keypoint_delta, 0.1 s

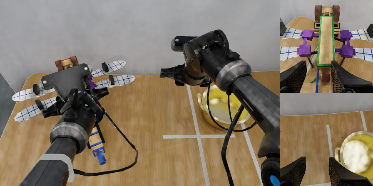R 143 477 406, 9 89 45, 99 -5 -10, 36. L -185 500 364, -33 67 67, 90 0 44, 39. Camera 661, 0 80 60, 100 0 0

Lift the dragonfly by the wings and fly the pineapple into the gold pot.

R438518511491473541501470550 L476478510499511489507510493
